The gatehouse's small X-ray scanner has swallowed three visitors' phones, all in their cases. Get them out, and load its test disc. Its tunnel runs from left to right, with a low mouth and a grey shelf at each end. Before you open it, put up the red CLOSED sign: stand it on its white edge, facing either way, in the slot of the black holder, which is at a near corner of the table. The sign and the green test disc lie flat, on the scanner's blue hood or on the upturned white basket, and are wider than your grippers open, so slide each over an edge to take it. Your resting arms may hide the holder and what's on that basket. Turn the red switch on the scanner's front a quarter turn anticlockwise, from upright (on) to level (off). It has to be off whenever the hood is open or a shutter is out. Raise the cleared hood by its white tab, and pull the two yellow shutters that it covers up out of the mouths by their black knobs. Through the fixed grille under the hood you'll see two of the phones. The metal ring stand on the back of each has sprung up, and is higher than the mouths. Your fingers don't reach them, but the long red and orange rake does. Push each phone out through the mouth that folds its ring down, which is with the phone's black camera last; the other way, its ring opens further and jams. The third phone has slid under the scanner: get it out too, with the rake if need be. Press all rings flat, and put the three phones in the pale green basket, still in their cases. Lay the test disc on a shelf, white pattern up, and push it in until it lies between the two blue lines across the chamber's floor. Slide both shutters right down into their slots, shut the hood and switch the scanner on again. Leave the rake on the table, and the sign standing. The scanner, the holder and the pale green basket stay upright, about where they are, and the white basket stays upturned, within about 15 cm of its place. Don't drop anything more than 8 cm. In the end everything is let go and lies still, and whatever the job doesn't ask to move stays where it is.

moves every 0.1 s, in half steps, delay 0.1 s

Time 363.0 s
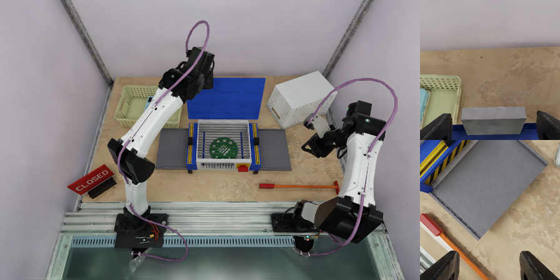C560 R584684350466587535575502566043 L485654406501559581600500498060

R504498509
R503498505
hold
hold
hold
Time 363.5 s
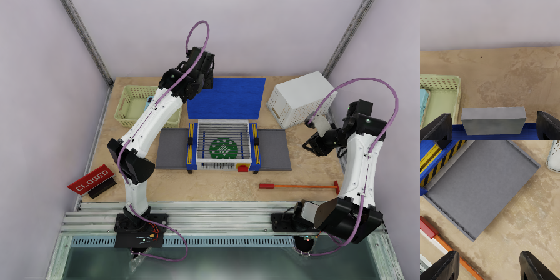C560 R585683352468587537575500566043 L485654406501559581600500498060

hold
L500500498500500500495
L500500498500500500495
L500500498500500500494
L500498498500500500494
L500500498500500500494
L500500500500500500494
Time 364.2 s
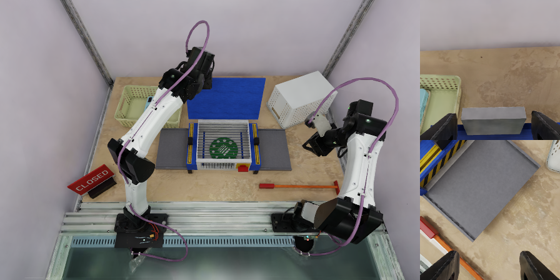C560 R585683352468587537575500566043 L485654406501559581600500498052

L500500500500500500494
L500500498500500500494
L500500498500500500494
L500500500500500500494
L500498500500500500494
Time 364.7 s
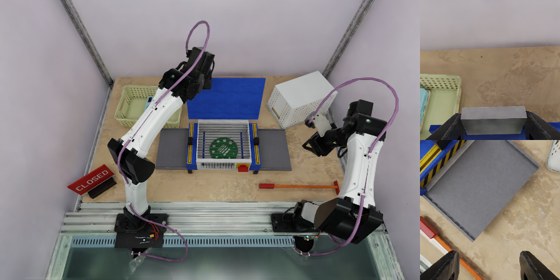C560 R585683352468587537575500566043 L485655406501559581600500499042

L500496500500500500494
L500496500500500500495
L500496500500500500495
L493492471502496498507
L489486443502490498500
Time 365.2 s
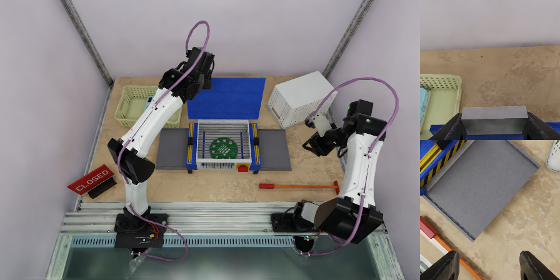C560 R585683352468587537575500566043 L485655406501559581600500499040

L485488415502490498500
L484488393500490498500
L484492393498492498500
L485502395497490497500
L485510399497490497500
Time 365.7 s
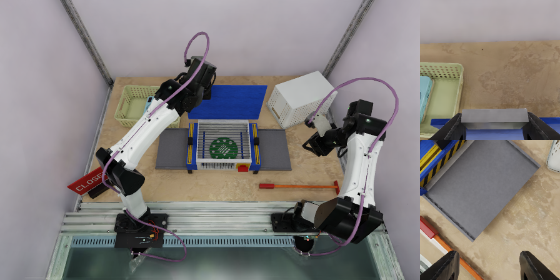C560 R585683352468587537575500566043 L485653393500558581600500500040

L484514401499490496500
L484522401499490496500
L487530405499490496500
L486532411499490494500
L487540413499490494500
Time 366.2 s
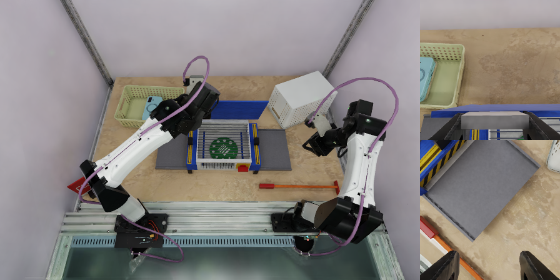C560 R585683352468587537575500566043 L485656375500558582600500500040

L489546414499490494500
L491546422498490492500
L492552426500490492500
L494558430502490491500
L496558435504492491500
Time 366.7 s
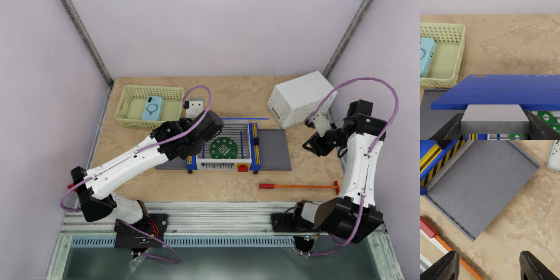C560 R585683352468587537575500566043 L485664360500558582600499501040

L497564441506492490500
L500568447508494490500
L503570450508494490500
L505574458508494490500
L508576463510494488500
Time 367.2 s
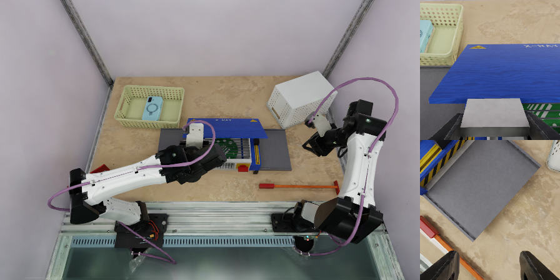C560 R585683352468587537575500566043 L485677348501556583600499500040

L511578467509496486500
L508584472508496490500
L506580480506496490500
L505574485506496492500
L504554491506496492500
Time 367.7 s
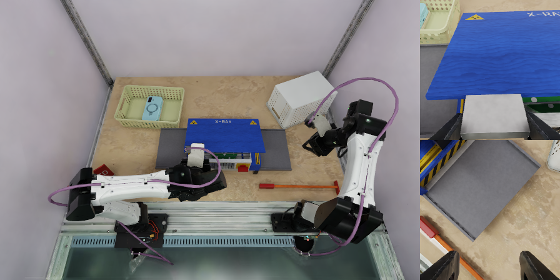C560 R585683352468587537575500566043 L485693341501553584600501498040

L503546497506496492500
L502538500508496492500
L502536500509496494500
L502532502509496494500
L503520503507496494500
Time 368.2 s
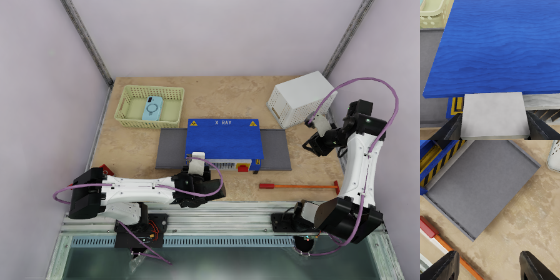C560 R585683352468587537575500566043 L485703339502553585600501497040

L501514504507496494500
L499512504507496494500
L499516504507496496500
L497518503507496496500
L497518503508496498500
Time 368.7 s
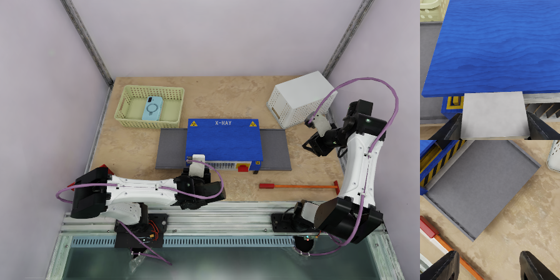C560 R585683352468587537575500566043 L485707339501553585600501498040

L497512503508496498500
L497506503508496498500
L497502503508496498500
L497500503508498498500
L497500503508498498500
L497500503508496498500
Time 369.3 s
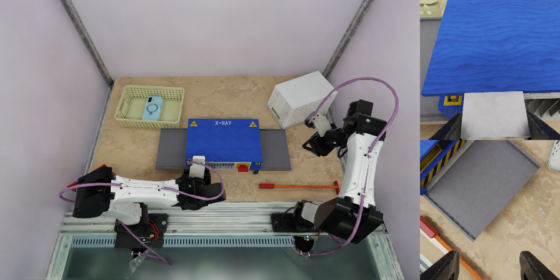C560 R585683352468587537575500566043 L485709339501552585600501498040

L497500503506498499500
L497500503
L497500503
L497500503
L497500503
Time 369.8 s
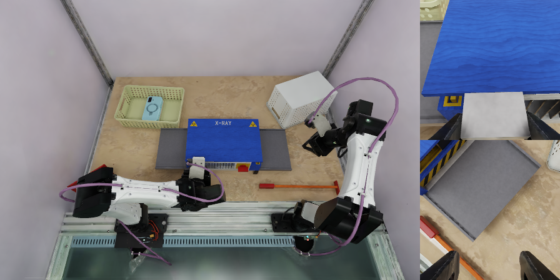C560 R585683352468587537575500566043 L485709339501550587600500498040

hold
L498500500498500500523
L498500500498500500523
L498500500498500502516
L496500499
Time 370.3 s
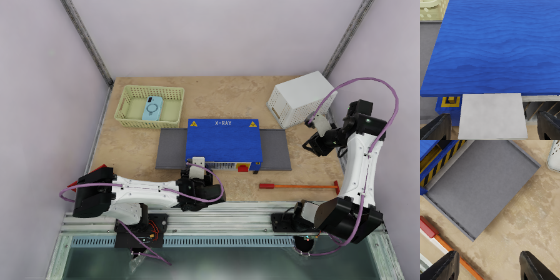C560 R585683352468587537575500566043 L485709339502549587600499499062

L496500499
L496500499
L488476458500494498500
L483452416498490492500
L509444404501492477500
L527450418504492464500
L515470458506488470500
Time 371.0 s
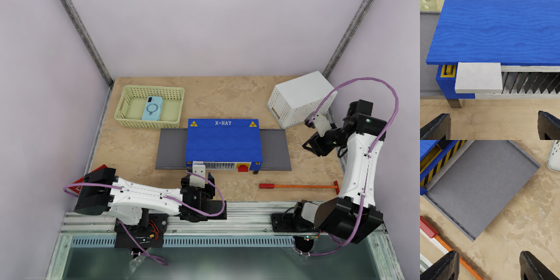C560 R585683352468587537575500566043 L488704327506551586600491498062

L524482478506488462500
L538486487506492454500
L551490491506494443495
L562494492507494439495
L564500494506496437494
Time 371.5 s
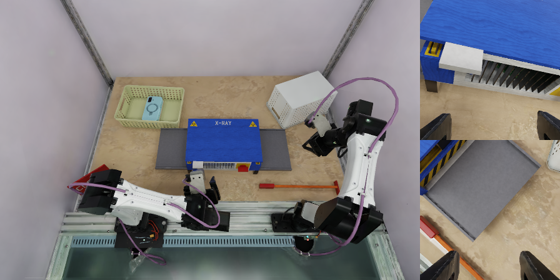C560 R585683352468587537575500566043 L493702323513548587595468504059

L566500493506496435494
L568502493506496435494
L570500492505496433494
L570500494507496433494
L569498495507496431494
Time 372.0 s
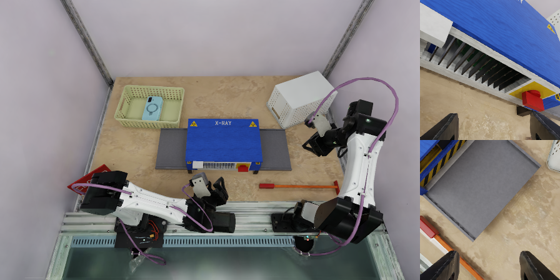C560 R585683352468587537575500566043 L503705323525540588578437506050

L569496495507496431494
L569494495505496429494
L565494496505496429494
L558494495505494429494
L551498497504494438494
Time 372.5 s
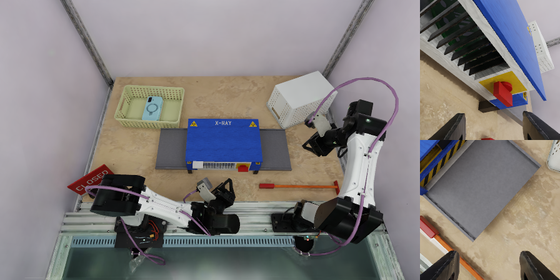C560 R585683352468587537575500566043 L513709323535527590550414507039

L544500496504494444494
L542494495501496442494
L540488495500498436500
L533490499500498447500
L525492503501498459500
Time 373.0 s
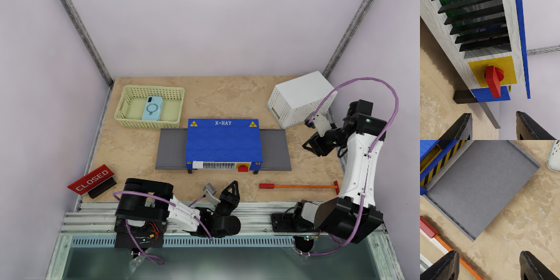C560 R585683352468587537575500566043 L520713323538515591521403507031

L517492504502500471500
L513496503501500479500
L509500504500500484500
L509506504501500487500
L509508504500502490500
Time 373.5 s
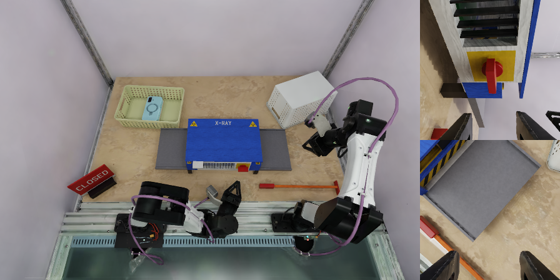C560 R585683352468587537575500566043 L523714324539509592506400507031

L509506504501502494500
L508498500
L508494498
L509496496
L507496496
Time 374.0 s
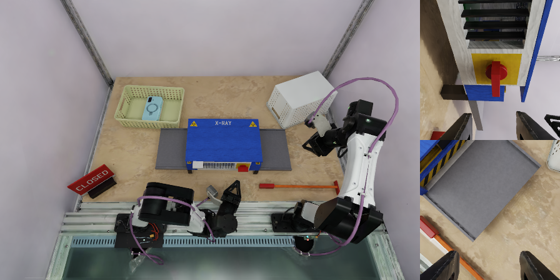C560 R585683352468587537575500566043 L523716324538507592503400507031

L507498496
L507498496
L507500496
L507500496
L506500499
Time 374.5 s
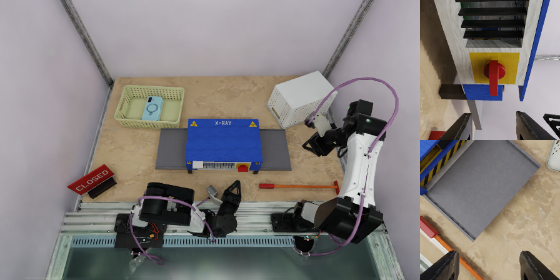C560 R585683352468587537575500566043 L523715324539507592503400506031

L504500499
hold
hold
hold
hold
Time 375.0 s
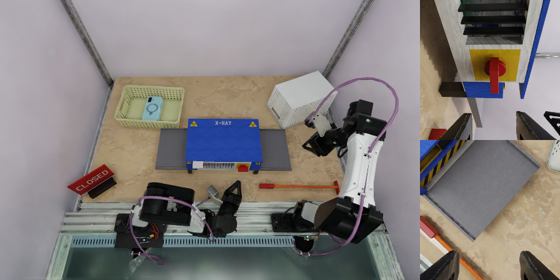C560 R585683352468587537575500566043 L524715324540507591503400506031

L520500524500502498500
L537500547500504498500
L537498547
L534496544
L530494532502508498500
L529496537502504498500
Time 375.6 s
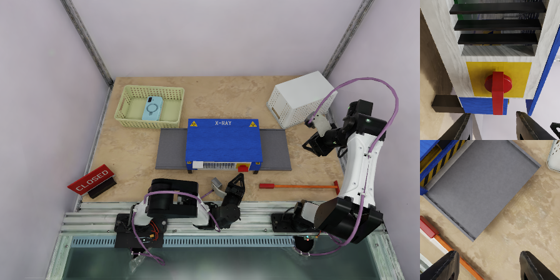C560 R585683352468587537575500566043 L528716332539508592503400507031

L524496542
L518492533
L514490515
L511490502
L508492498
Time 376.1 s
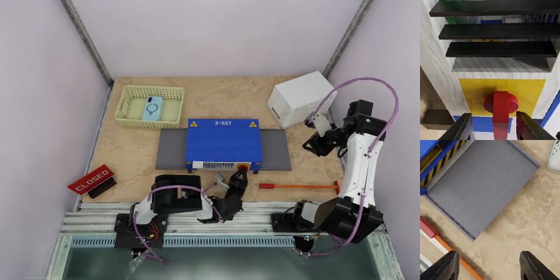C560 R585683352468587537575500566043 L530717339539508592504400507031

L508492498
L506492499501500496495
L504494499499498496495
L502498500500498498492
L500500498500500500492
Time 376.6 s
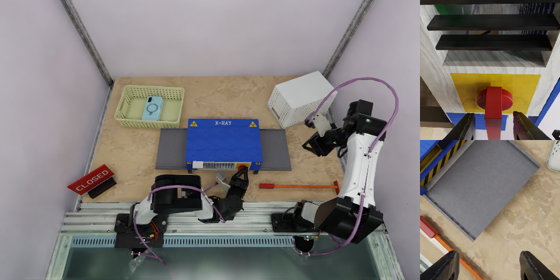C560 R585683352468587537575500566043 L531716339540507591502400506026

L498502498500500500492
L498504498500500500492
L498504498500500500492
L498504498500500500493
L498502498500500500495
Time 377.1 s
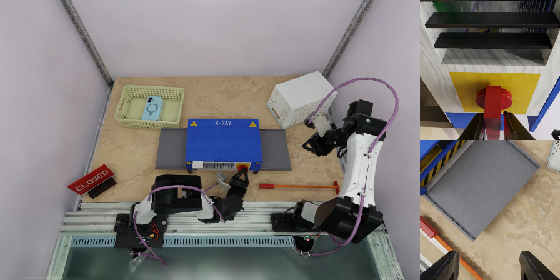C560 R585683352468587537575500566043 L531716339540506591502400506011

L498500498500500500495
L498500498500500500495
L498500498500500500495
L494508499502496518506
L488516501506494534500
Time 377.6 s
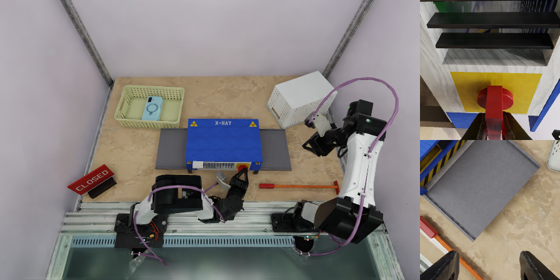C560 R585683352468587537575500566043 L531716339540506591502400506010

L488518501507492550500
L488518501510490563500
L486518501510488574500
L486516501509488578500
L486516501510490580500
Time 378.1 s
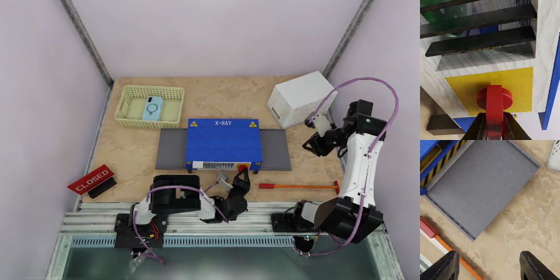C560 R585683352468587537575500566043 L531716339535510593522403502009

L484514500508492580500
L484514500507494578500
L484512500505494579500
L484510500505494579500
L482508500503496579500
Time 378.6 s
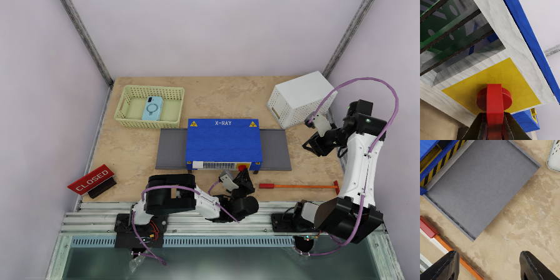C560 R585683352468587537575500566043 L531717339525517595556417500009

L481506498501498576500
L481504498500500574500
L481502498500500572500
L483502498497500570500
L483498498497500568500
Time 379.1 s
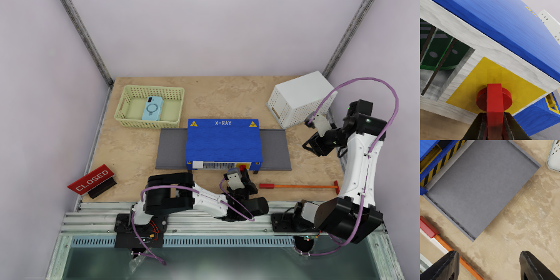C560 R585683352468587537575500566043 L530717339516525596583444500009

L483498498499500568500
L489494498497502560500
L494490499498502556500
L498488498496504556500
L500486498496504556500
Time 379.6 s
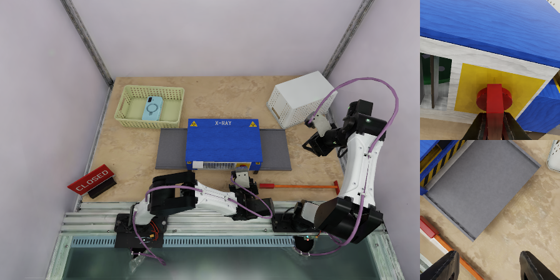C560 R585683352468587537575500566043 L530718339507530595597475500009

L504486499495506550500
L508484498496508544500
L508484500496506530500
L510484500498504517500
L510484500498504509500
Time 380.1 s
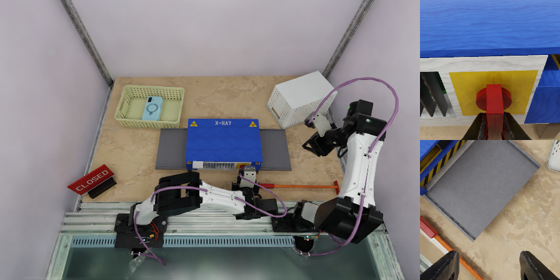C560 R585683352468587537575500566043 L529718339501533594600501499009

L510484500500504508500
L510484500500504508500
L510484500500504508500
L510484500500504508500
L510484500499504506500
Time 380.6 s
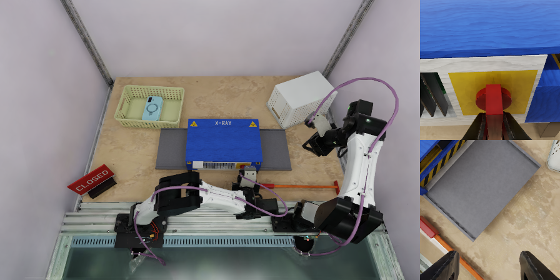C560 R585683352468587537575500566043 L529718339501534594600502499009

L510484500501504506500
L510484500503504505500
L508484500503504503500
L508484500503504503500
L510484500503504503500
L508484500503504503521
L508484500503504503521
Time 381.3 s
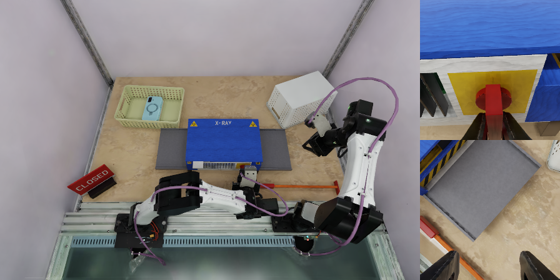C560 R585683352468587537575500566044 L529718339501535594600504498012

L506486501502502500516
L496492501
L492494502
L492494502
L485486477502494498500
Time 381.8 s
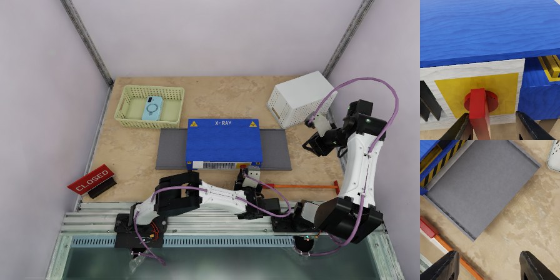C560 R585683352468587537575500566044 L531717338502535594600506495030

L477478454502494500500
L474472440500492502500
L473484455501494506500
L475494469504494507500
L477506479505494511500
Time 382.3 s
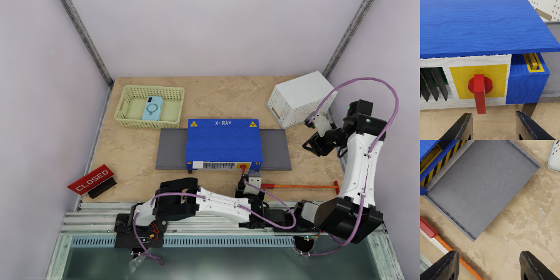C560 R585683352468587537575500566044 L531711330504536593600501496030

L486506476504496509500
L494504475504498507500
L491504479504500507500
L491506486504498507500
L491508486504498509500
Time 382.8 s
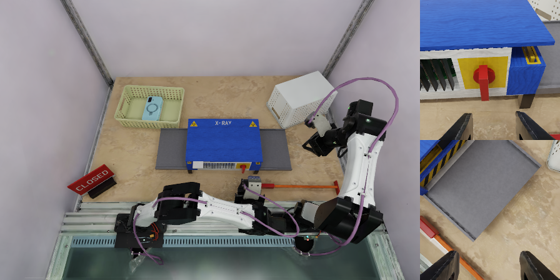C560 R585683352468587537575500566044 L531709325503535593600501496030

L495506485504498507500
L495508485504500509500
L493510489502500510500
L493512495502500510500
L492514500502498510500
